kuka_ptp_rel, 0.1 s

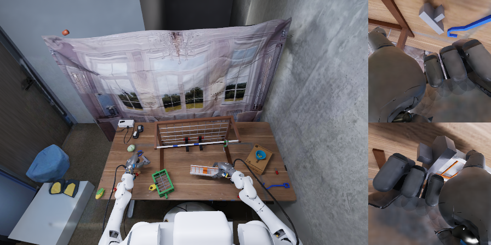R joints -72 -49 -8 -136 -30 -30 38, 433 -148 130, -9 34 -94, -98 14 14, 61, tips -58 -134 232, -57 -213 233, -17 -147 130, 6 -146 128, 25 -145 122. L joints 72 43 -3 -99 13 7 -2, 561 369 113, 34 -44 -83, 79 61 0, 88, tips -92 117 217, -95 223 215, -37 148 124, -17 150 124, 3 154 118. Camera -89 39 1346, 63 2 -77, 0 -100 -3

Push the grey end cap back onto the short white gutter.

R: PTP_REL {A1 -0.54, A2 0.08, A3 0.27, A4 -0.21, A5 -0.11, A6 -0.20, A7 -0.50}
R: GRIP(18.9)
L: PTP_REL {A1 -0.40, A2 -0.15, A3 -0.11, A4 1.29, A5 -0.12, A6 -0.79, A7 0.34}
L: GRIP(94.0)
